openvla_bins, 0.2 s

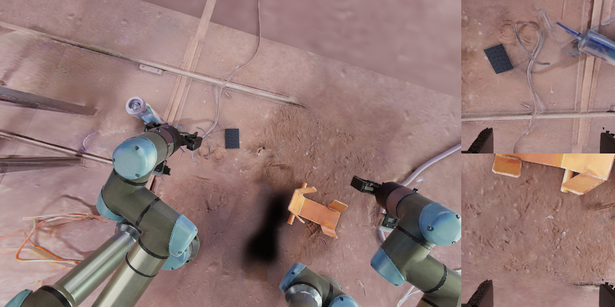R 416 87 872, -1 -19 98, -97 -25 -6, 87. L -145 -67 846, 14 -26 96, -95 -31 5, 88. Camera 1239, 0 -18 -98

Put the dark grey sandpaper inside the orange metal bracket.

92 110 150 119 122 122 240 128 128 128 128 128 128 255
